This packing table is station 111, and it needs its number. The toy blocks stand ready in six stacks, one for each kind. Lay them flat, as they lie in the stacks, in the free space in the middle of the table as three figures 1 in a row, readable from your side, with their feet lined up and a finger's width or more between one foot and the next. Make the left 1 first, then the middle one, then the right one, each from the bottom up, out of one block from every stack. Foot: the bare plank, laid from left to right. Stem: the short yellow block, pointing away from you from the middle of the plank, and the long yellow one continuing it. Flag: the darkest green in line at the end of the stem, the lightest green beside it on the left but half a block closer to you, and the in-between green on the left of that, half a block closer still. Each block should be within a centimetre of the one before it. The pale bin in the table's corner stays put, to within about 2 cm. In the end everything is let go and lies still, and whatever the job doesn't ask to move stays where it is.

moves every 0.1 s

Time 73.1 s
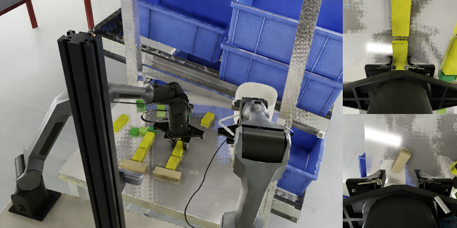C538 R552700457505591542401498516053 L504721479506599513405502532027

L502490501503501499490
L499497497501500501490
L495504493498500503490
L495505494498500502490
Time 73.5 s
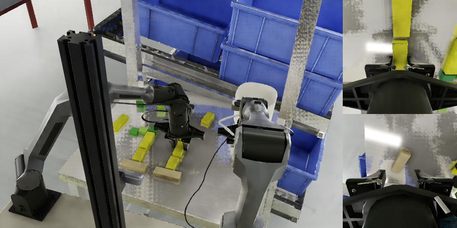C538 R552700457505591542401498516053 L504721478506599514406501533027

L495504496
L496503496
L496502496
L497502496
L497502497
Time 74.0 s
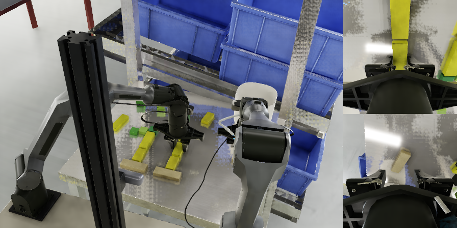C538 R552700457505591542401498516053 L503722478505599513406500533027

L497501497
L498500498
hold
hold
hold
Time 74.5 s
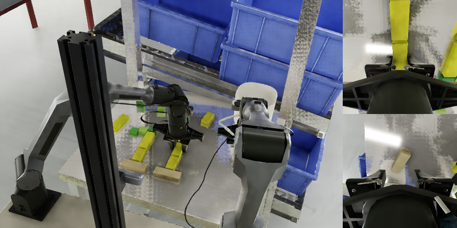C538 R552700457505591542401498516053 L503722478505599513406500533027

L500499500500499500516
L500498500500499500516
L500481500501500497511
L501463500503500493500
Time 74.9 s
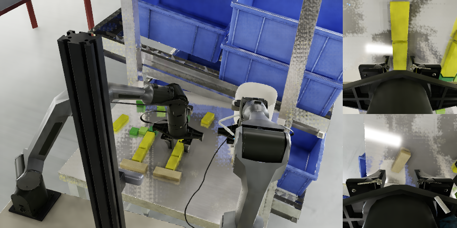C538 R552700457505591542401498516053 L503719477506599513406501533042

R495501508499499500500 L493453503505499491500
R490501516498498500500 L486452506506498491500
R476503538496495500500 L463465512507496496513
R464505555495493500500 L445476521509494499513
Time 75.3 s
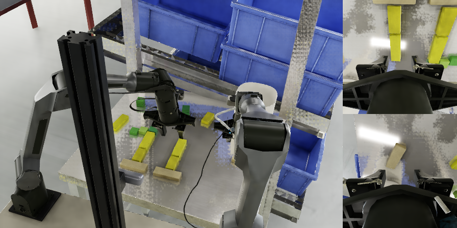C538 R547700466503591540401497513053 L495704477513598518405507531051

R457506565496493499500 L434488527510492501506
R455506567497495499500 L431494529511491502500
R455503568500498498500 L432497529511491502500
R456499568503500498500 L432499529511491502500
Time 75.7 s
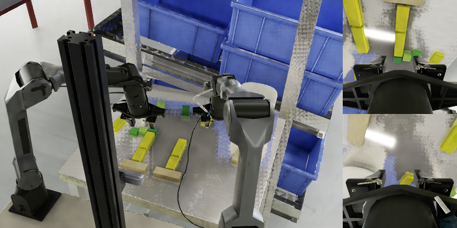C538 R535704488501593538400498507053 L474701483509596527403502523054

R457494568506502498500 L433500528511490501500
R458489568509504498500 L433500528512489501500
R458484568512506499500 L448502524510491501500
R458480568515507500500 L464503521507494501500
